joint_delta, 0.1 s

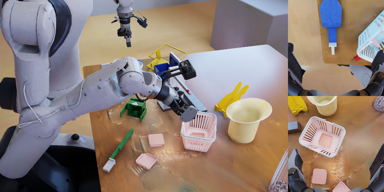R joints -88 -80 92 -126 -76 -3 64, 461 -238 235, 81 14 -57, 16 -99 -1, 121. L joints 113 33 -67 -117 -47 15 -21, 233 444 147, 1 0 -100, 28 -96 0, 121. Camera 282 -989 822, 3 81 -59, 100 -3 0

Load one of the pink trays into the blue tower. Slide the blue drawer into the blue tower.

R492516510501523472513475 L504495514486506504520460
